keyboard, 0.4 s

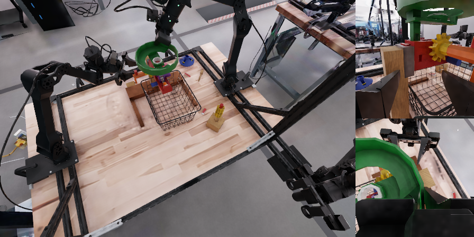R -87 461 642, -50 86 -1, -3 -1 100, 4. L -189 579 606, 100 -3 -7, -7 0 -100, 57. Camera 774, 1 87 50, 100 -1 0

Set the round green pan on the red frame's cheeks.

R> f9 x4
